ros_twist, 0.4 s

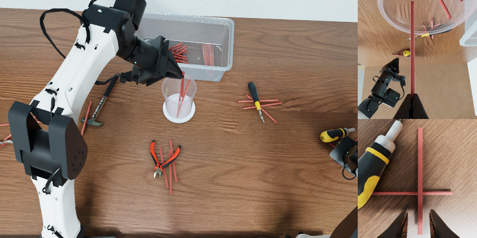R 268 -453 45, 36 -30 -88, -65 -76 -1, 21. L 399 12 218, -4 -74 -67, 100 -6 1, 2. Camera 1 -2 858, 40 1 -91, 4 -100 0

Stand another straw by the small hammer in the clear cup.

right_twist: {linear: {x: -0.010, y: 0.007, z: -0.041}, angular: {x: 0.01, y: 0.00, z: 0.00}}
right_gripper: {position: 0.022}
left_twist: {linear: {x: -0.001, y: 0.001, z: -0.131}, angular: {x: 0.00, y: 0.04, z: 0.00}}
left_gripper: {position: 0.000}
